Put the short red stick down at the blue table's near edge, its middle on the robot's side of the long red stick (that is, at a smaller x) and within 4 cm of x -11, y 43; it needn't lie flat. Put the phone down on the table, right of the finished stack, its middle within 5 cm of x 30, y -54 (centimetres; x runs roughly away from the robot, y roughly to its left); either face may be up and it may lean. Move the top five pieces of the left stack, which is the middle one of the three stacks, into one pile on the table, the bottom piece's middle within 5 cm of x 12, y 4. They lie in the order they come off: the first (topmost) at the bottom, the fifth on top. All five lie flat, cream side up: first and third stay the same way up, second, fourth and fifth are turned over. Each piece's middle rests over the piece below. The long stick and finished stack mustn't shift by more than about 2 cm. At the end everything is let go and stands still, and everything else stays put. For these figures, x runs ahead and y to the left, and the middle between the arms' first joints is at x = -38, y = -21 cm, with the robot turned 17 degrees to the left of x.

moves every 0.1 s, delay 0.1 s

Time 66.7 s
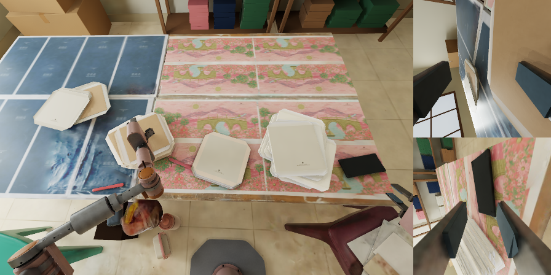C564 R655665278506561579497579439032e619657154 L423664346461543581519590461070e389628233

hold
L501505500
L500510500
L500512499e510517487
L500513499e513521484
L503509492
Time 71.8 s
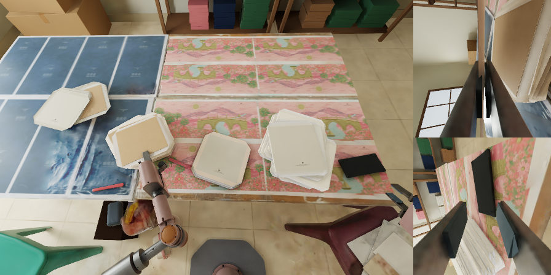C564 R655665278506561579497579439032e619657154 L439655312458520589509598482002e406654198

L505496500501501496500
L509493499503501493500
L519485498507502484500
L528479497510504476500
L540472495513506466500
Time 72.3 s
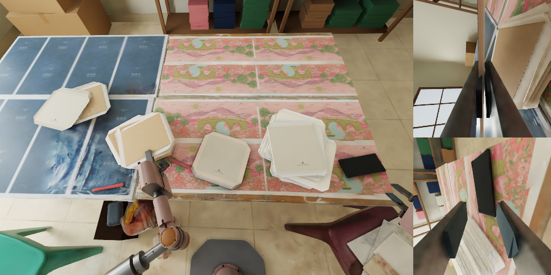C564 R655665278506561579497579439032e619657154 L445651312464521591526596488002e408655196

L547468494515506459500
L549472494513505455500e530508481
L548479494510504452500e532507481
L546489494506503451500
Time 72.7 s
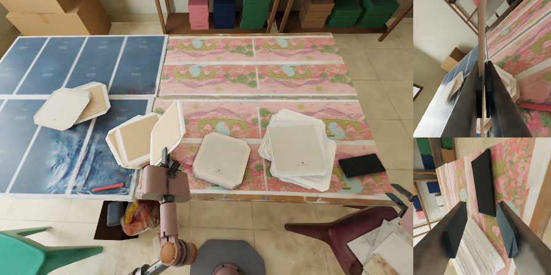C564 R655665278506561579497579439032e619657154 L464639309485520597578562499002e417658190

L542496494503502451500
L540504495499500450500
L538509495497500450500e516501491
L536516495494498451500e508500494
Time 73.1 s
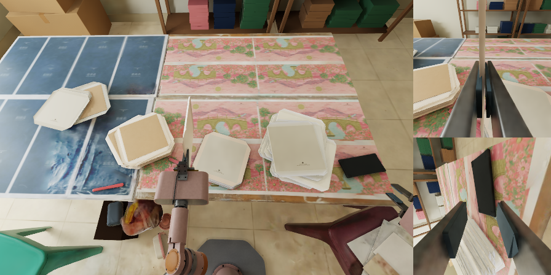C564 R655665278506561579497579439032e619657154 L482638306504524597599489499002e430659181

L535521495492498453500
L532527496490496453500
L530532496488495453500e515499484
L527537496487494455500e506499489
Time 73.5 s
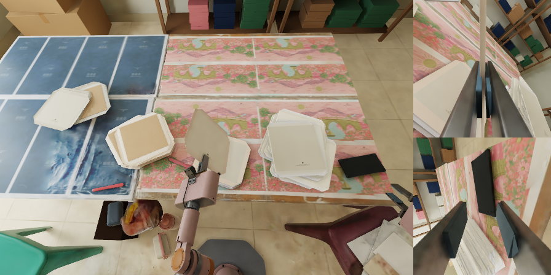C564 R655665278506561579497579439032e619657154 L496648304519530594566426511002e437659174

L525539497488495459500
L516539498490495469500
L509538498491495479500
L504529499495497490500e490502501
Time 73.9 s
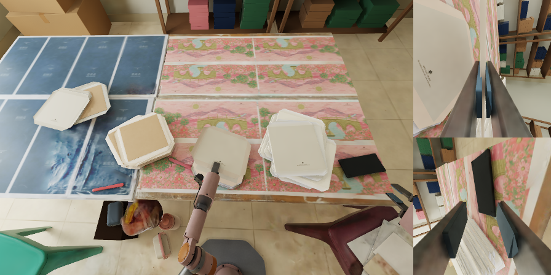C564 R655665278506561579497579439032e619657154 L505663302529534590518406529002e441658168

L501520499e478504510
L499514497497501503514
L499512494493501503507
L498514491489500502510e478503522
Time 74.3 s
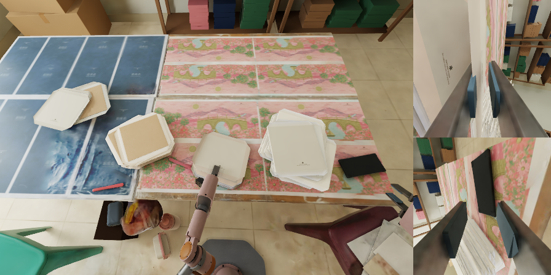C564 R655665278506561579497579439032e619657154 L505672301529538588513408536010e437659170

L497516490487500503511e476502528
L495511484490501504509
L494505479493500502506
L495501480497500501500e483501499
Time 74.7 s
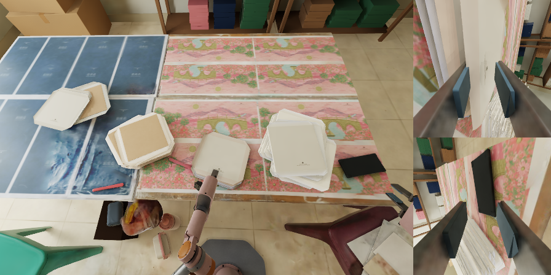C564 R655665278506561579497579439032e619657154 L503677296526552581517415550025e430659176

L496499483e480501500
L498499490
L499498498
hold
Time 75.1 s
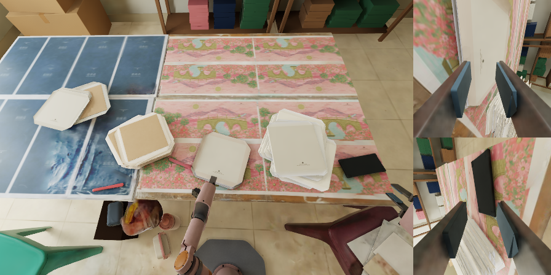C564 R655665278506561579497579439032e619657154 L502677291526554580518416551026e425659175

hold
hold
L499495495
L497489490
L495478481
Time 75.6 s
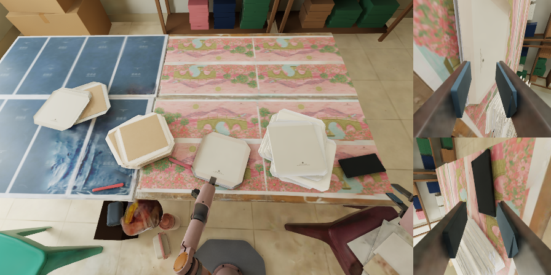C564 R655665278506561579497579439032e619657154 L501675289526554580518416551026e425659174

L492470475
L494476479e495500491
L496484485
L498491493
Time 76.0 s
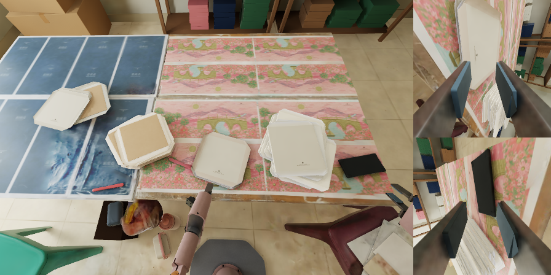C564 R655665278506561579497579439032e619657154 L498665281526554580518416551026e424659170

L500497498
hold
hold
hold
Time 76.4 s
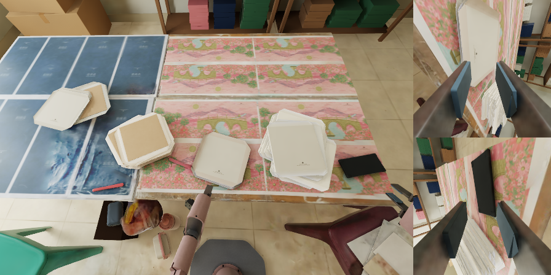C564 R655665278506561579497579439032e619657154 L498664280526554580517416551026e423659170

hold
hold
hold
hold
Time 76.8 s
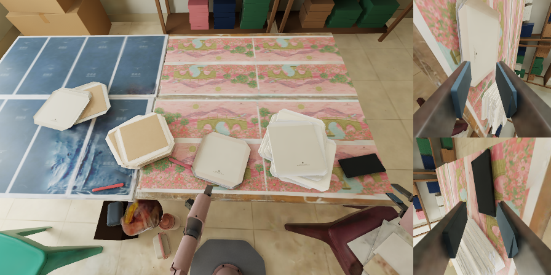C564 R655665278506561579497579439032e619657154 L498664280526554580517416551026e423659170

hold
hold
hold
hold
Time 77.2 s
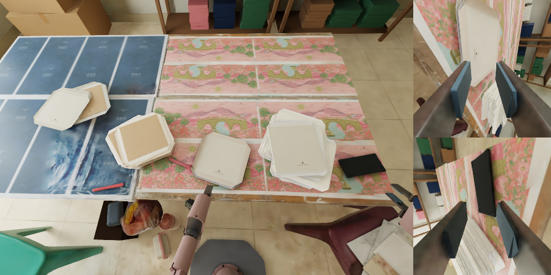C564 R655665278506561579497579439032e619657154 L498664280526554580517416551026e423659170

hold
hold
hold
hold
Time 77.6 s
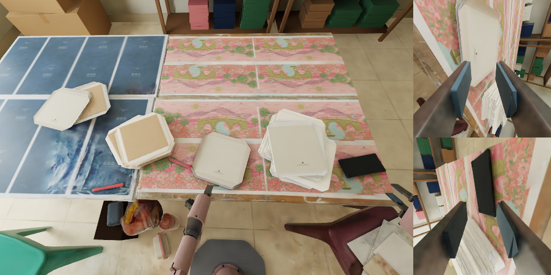C564 R655665278506561579497579439032e619657154 L498664280526554580517416551026e423659170

done
